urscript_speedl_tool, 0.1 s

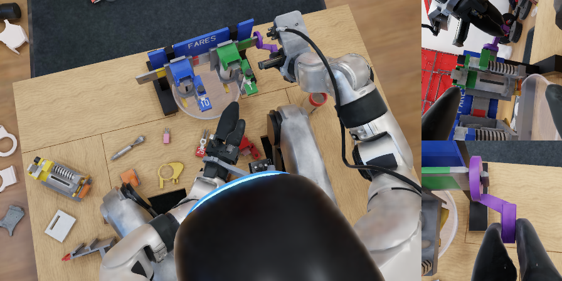R 141 625 324, -21 78 59, 94 1 33, 11. L 53 624 191, 36 3 93, 19 98 -11, 84. Camera 942, 0 97 22, 100 0 0

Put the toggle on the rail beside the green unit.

speedl(in_tool([-0.010, -0.005, 0.016, 0.02, 0.35, 0.01]), a=5) # right
rq_move(255) # right
speedl(in_tool([0.000, 0.000, 0.000, 0.00, 0.00, 0.00]), a=5) # left
rq_move(0) # left
